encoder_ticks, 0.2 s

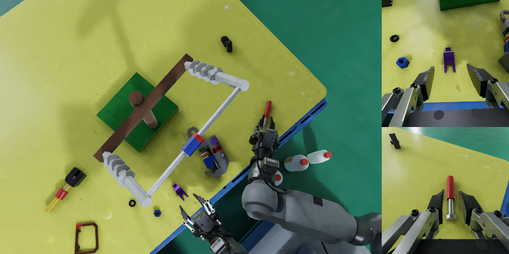R joints -62 92 1 90 24 -3 88, 449 -238 32, 46 -75 -47, -84 -54 4, 25. L joints -4 -47 93 -120 -89 -25 -73, 424 138 36, 74 0 -68, 1 -100 0, 51. Camera 463 91 957, 14 -13 -98, -67 -74 0
1339,3090,2054,3075,2320,2010,3044,25,2005,1517,3104,681,1040,1768,1220,51

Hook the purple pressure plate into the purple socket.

1339,3090,2054,3075,2320,2010,3044,26,2009,1521,3098,682,1042,1771,1223,52
